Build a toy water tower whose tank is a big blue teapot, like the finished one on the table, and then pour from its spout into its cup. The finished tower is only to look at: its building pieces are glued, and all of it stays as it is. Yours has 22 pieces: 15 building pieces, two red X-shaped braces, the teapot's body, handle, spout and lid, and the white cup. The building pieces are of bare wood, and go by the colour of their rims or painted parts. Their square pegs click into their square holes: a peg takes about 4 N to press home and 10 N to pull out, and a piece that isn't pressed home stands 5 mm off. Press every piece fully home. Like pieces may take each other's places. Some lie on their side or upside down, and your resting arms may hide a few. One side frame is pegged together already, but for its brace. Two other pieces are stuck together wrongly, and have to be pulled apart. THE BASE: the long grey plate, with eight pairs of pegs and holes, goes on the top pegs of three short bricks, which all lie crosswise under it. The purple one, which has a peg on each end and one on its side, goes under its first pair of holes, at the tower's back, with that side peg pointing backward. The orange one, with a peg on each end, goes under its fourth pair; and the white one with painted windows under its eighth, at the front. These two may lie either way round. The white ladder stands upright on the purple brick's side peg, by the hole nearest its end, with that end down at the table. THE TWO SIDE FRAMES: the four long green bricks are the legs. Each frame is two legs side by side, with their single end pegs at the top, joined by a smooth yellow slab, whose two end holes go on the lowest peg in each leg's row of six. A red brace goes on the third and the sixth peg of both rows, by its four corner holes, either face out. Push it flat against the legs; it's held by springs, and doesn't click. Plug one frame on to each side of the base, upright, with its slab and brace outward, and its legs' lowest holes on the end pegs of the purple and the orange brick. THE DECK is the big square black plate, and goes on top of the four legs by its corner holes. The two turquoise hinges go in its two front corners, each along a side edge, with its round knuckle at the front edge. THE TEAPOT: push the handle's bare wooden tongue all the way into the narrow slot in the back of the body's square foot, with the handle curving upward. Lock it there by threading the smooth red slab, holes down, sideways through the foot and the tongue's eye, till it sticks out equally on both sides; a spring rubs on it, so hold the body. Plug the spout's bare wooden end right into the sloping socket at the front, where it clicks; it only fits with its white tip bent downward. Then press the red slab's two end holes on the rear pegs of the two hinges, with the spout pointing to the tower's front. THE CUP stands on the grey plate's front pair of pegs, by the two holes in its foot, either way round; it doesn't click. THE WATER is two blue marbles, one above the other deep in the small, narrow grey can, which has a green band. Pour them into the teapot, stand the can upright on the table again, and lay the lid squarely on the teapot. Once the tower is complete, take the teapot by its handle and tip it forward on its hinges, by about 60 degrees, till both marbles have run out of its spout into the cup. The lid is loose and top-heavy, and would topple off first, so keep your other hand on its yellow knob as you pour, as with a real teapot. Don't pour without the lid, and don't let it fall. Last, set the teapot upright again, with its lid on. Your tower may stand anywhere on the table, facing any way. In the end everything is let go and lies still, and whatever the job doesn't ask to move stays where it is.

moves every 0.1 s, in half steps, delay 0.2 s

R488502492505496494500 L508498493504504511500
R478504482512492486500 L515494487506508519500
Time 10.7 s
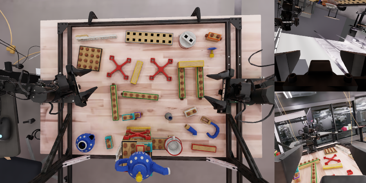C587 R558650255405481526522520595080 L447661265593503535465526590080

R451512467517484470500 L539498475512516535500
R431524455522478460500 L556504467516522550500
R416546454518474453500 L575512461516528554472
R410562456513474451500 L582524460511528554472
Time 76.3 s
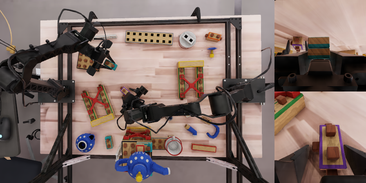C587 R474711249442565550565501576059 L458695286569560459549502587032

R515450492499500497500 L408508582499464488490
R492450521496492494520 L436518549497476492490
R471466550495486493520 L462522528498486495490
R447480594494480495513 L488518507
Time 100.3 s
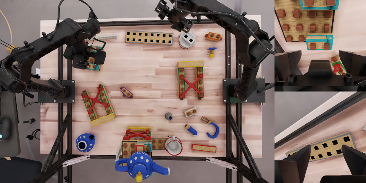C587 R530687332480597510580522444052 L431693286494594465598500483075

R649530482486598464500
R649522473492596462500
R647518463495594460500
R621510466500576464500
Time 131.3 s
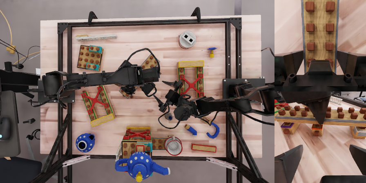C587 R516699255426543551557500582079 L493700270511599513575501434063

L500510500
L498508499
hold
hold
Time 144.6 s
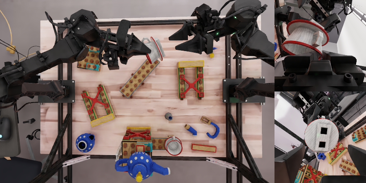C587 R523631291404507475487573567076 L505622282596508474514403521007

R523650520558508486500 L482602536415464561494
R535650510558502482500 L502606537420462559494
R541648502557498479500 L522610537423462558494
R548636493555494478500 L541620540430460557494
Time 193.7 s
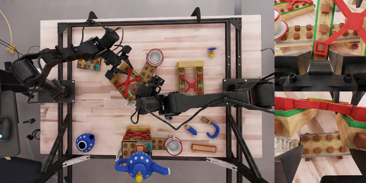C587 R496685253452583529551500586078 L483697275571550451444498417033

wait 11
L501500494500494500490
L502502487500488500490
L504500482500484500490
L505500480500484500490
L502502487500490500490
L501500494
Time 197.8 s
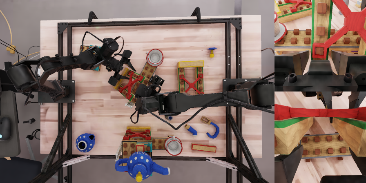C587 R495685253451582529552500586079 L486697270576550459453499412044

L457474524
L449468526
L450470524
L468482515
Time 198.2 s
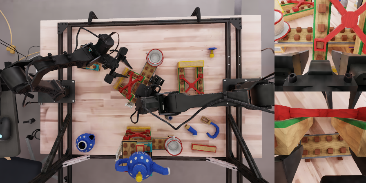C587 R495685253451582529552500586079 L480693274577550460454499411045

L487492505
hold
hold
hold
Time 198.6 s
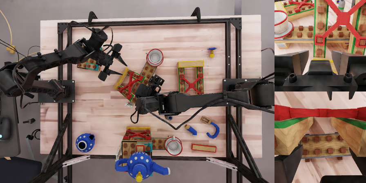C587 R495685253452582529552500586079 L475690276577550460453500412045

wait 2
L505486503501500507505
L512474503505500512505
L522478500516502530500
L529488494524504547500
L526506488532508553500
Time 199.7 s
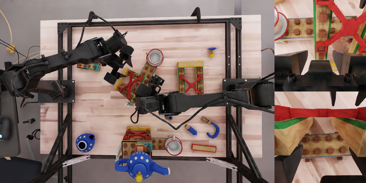C587 R495685253452583529552500586079 L481690274546584471448499414049

L516534490
L512528493
L509520495
L504510497
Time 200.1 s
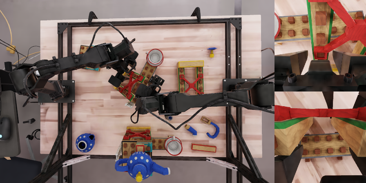C587 R495685253452583529552500586079 L484696272543587474447500415049

L503504499
L500500500500500500460
L499502502499500502460
L499500502500500500463
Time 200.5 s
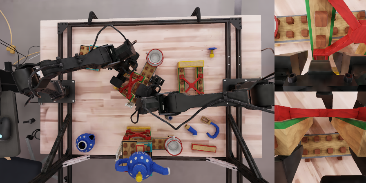C587 R495685253452583529552500586079 L485698271543587474447500415043

L502500501500500500469
L501500498500500500469
L500500500500500500469
hold
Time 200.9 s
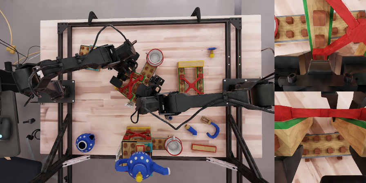C587 R495685253452583529552500586079 L485698271542587474447500415031

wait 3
L494498504495500488490
L488496507486500478490
L481496511478500467490
L477496515476502459490
L473498514475502456490
L476502513476500459490
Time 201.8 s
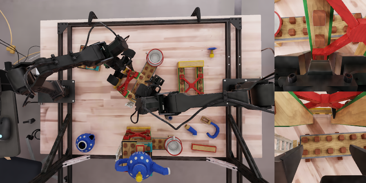C587 R495685253452582529552500586079 L483697273557575465448500415031

L479504512477500464490
L479504510478500467490
L486502506486500478490
L490502502493500488490
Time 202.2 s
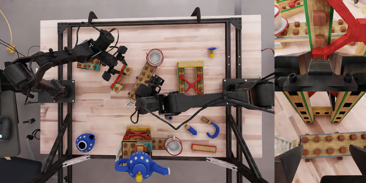C587 R495685253452582529552500586079 L478697275574549455448501415031

hold
hold
hold
hold
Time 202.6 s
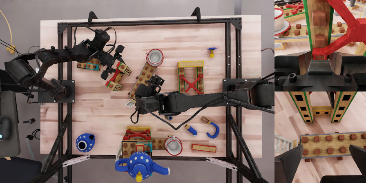C587 R495685253452582529552500586079 L477697276579541453448502414031

L507496495
L512492493500496500490
L522492486498494499490
L531494482498492499490
L531494482501492498490
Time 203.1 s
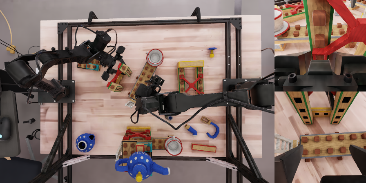C587 R495685253452583529552500586079 L478696275579541454449501414031

L525498486501492498490
L514498494
L505498498
hold
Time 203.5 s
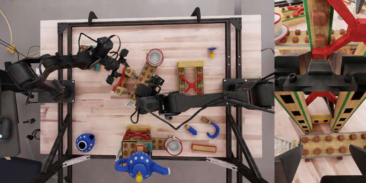C587 R495685253452583529552500586079 L484696272581541458454501411031

hold
hold
hold
L503502499
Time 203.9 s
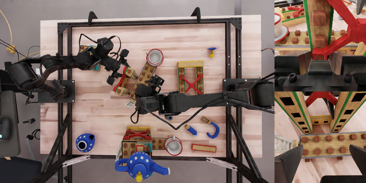C587 R495685253452583529552500586079 L484696271581541458454501411031

L505506498
L505506498
L505504498
L504500497
L503500499
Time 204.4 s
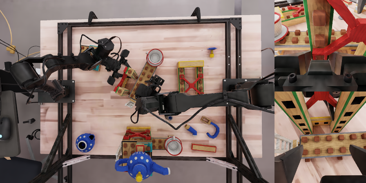C587 R495685253452583529552500586079 L485697271581541458454501411031

L508500497
L512500495
L509500495
L505498498
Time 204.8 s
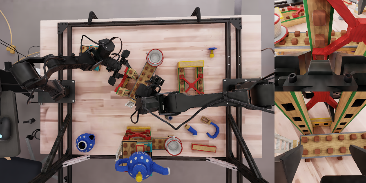C587 R495685253452582529552500586079 L486697271581540458454501411031

hold
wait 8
R514506507509486491500
R529510514518474482500
R554516526533448465500
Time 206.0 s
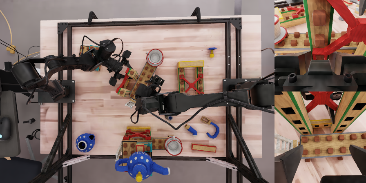C587 R496685253452583529550499586079 L487697270581541458454501411031

R572520535543430452500
R585524540546418442470
R588524539543416441470
R590522535537414442481
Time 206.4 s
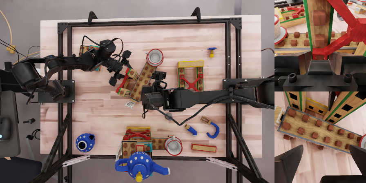C587 R507689259462587532510470595074 L487697270581541458454501411031

R591522533534412441500
R592520530527410440500
R593518528524408438500
R593518524517410437500
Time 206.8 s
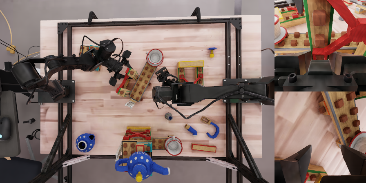C587 R525693265478591535441459570050 L487697270581541458454501411031

R592516521514410440500
R574512516508430453500
R555508511504448464500
R527504504502474483500
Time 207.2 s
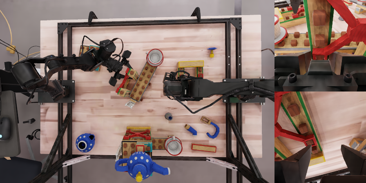C587 R543696270494593536402488515050 L487697270581541458454501411031

R510502503501492494500
hold
hold
hold
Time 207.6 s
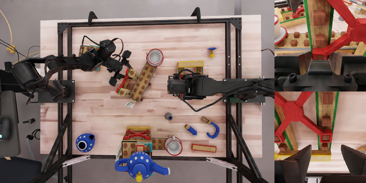C587 R548697271499593536400500498050 L487697270581541458454501411031

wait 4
R498518504
R499534506
R499550511
R498556513
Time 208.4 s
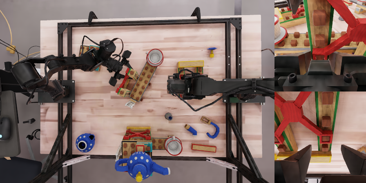C587 R548699271499593536400500498050 L487697270581541458454501411031

R500542509
R500524504
R502508501500500500467
R503502499500502500467
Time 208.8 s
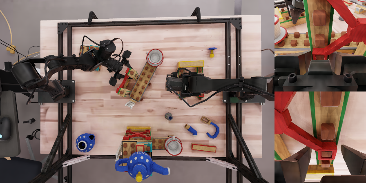C587 R548707273499593536400499498050 L487697270581541458454501411031

R500500500500500500479
R500500500500500500487
R500500500500500500487
R500500500500500500487
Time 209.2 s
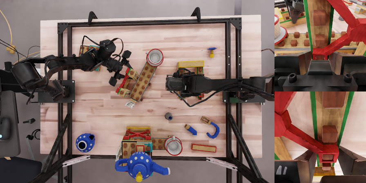C587 R548708273499593536400500498031 L487697270581541458454501411031

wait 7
R500488500
R500476500
R497472501
R500472500
R498482499
R500494500
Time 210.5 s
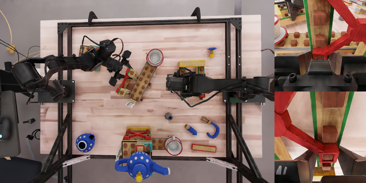C587 R548704273500593536400500498031 L487697270581541458454501411031

hold
hold
hold
hold
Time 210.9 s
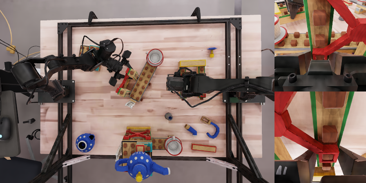C587 R548703273500593536400500498031 L487697270581541458454501411031

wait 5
R487476500500506509490
R479454498502512514490
R464412496504526529490
R459384493503534539490
R451396491499544555490
R448426488498552564490
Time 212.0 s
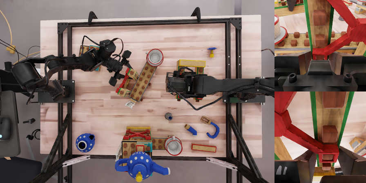C587 R543691273491592538401486510031 L487697270581541458454501411031

R440462482488560574490
R434480476481562584490
R438488472471562586490
R443482472466560588490
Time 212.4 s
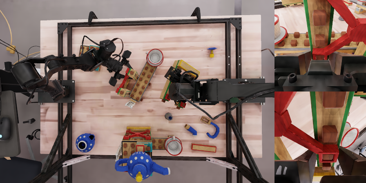C587 R532678270466583543428447545031 L487697270581541458454501411031

R451474469457556588490
R458468468450552589490
R463480466445544584490
R468496466444538577490
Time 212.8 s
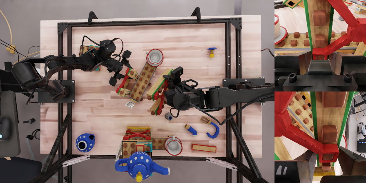C587 R521675264438564545492438578031 L487697270581541458454501411031

R473540473451530563490
R478578476459522551490
R492590485467514540490
R504580493470512534490
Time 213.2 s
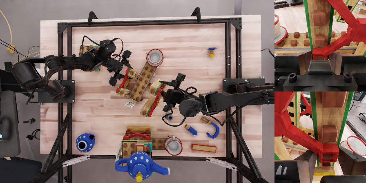C587 R514678258422545544537475590031 L487697270581541458454501411031

R499558502480508523490
R491542509489504513490
R488520507
R491510505
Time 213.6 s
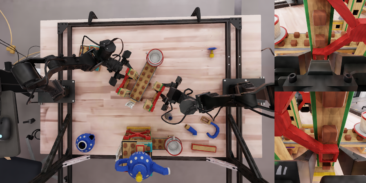C587 R514693257418536543546499589031 L487697270581541458454501411031

R495502502
hold
hold
hold
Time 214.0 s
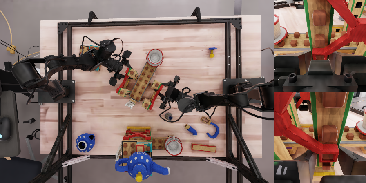C587 R513695258417536543547500589031 L487697270581541458454501411031

hold
R496504498
R495508497
R497506496
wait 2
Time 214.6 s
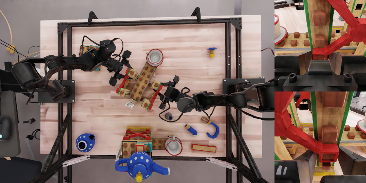C587 R512696258417536543546500589031 L487697270581541458454501411031

hold
hold
R499502502
R496504503
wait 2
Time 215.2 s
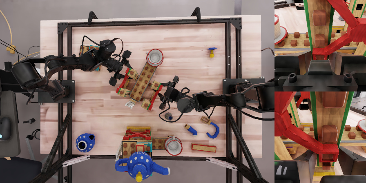C587 R512696258417535543546501589031 L487697270581541458454501411031

R494500504
R491500505
R491500505
R491500505
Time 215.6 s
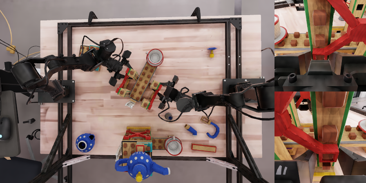C587 R511696258417535543547501588031 L487697270581541458454501411031

R494498504
hold
hold
hold
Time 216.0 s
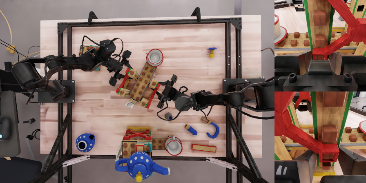C587 R510696259417535543547501588031 L487697270581541458454501411031

R500500500499502502516 L501500503500500500516
R500502500500502500516 L500500500500500500516
R501500498500500500513 L499500502500500500514
R504502500
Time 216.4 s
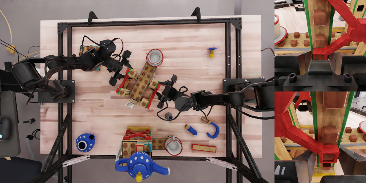C587 R510696259417535544547501588039 L487697270581541458454501411038

R520496492 L483492507
R531488482 L470484516
R549480473 L454472522
R562478470 L447462525
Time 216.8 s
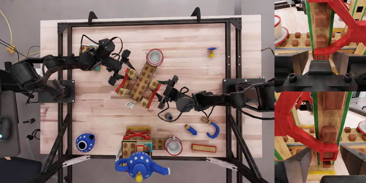C587 R512695258417535543547501588046 L485695271582540458454501411045

R545486480 L463472517
R522494491 L482486509
R507496499 L495496502
hold
